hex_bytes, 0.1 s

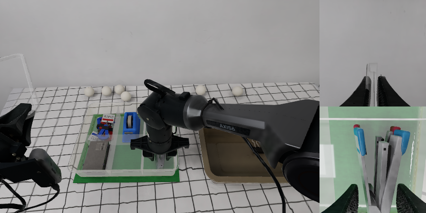R -12 496 283, -1 99 10, 100 1 2, 33. L -264 277 254, 6 0 100, 0 100 0, 6. Camera 546, -2 73 69, 100 3 0

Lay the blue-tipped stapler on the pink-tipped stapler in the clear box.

80A7FF7908088097FDA60800800800800800800FFF
